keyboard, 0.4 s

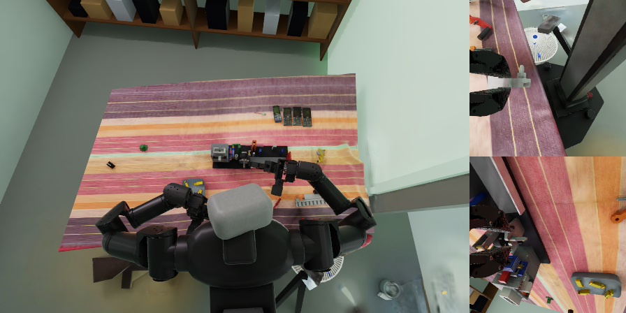R 74 1180 317, -67 69 28, -71 -70 1, 22. L -88 1190 21, 36 89 -29, -87 43 23, 15. Camera 1286, -1 96 30, 100 2 0

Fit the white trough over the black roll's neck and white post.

L> r3 x15
